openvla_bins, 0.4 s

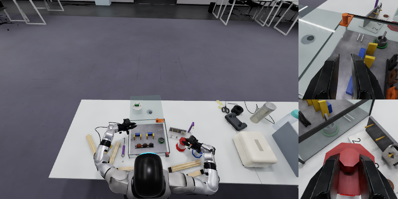R 248 294 946, -66 -10 75, 66 -56 50, 18. L -102 186 974, 83 -5 55, 43 70 -57, 13. Camera 1027, 2 -65 -76

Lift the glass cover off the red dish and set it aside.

125 117 105 128 128 128 0 128 128 128 128 128 128 36
